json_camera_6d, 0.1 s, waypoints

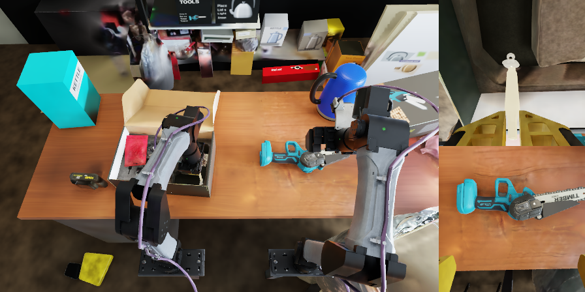R 306 -10 708, 2 5 100, 100 2 -2, 93. L -77 75 861, 11 52 85, 16 -85 50, 6. Camera 923, -2 -49 -87
{"right": {"position": [0.306, -0.010, 0.708], "rotation": [0.018, -0.999, 0.049, 1.000, 0.017, -0.016], "gripper": 0.093}, "left": {"position": [-0.077, 0.075, 0.861], "rotation": [-0.981, -0.081, 0.174, 0.159, -0.851, 0.501], "gripper": 0.006}}

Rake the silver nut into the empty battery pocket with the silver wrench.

{"right": {"position": [0.306, -0.010, 0.708], "rotation": [0.019, -0.999, 0.048, 1.000, 0.019, -0.016], "gripper": 0.093}, "left": {"position": [-0.072, 0.078, 0.857], "rotation": [-0.986, -0.053, 0.159, 0.127, -0.857, 0.500], "gripper": 0.000}}
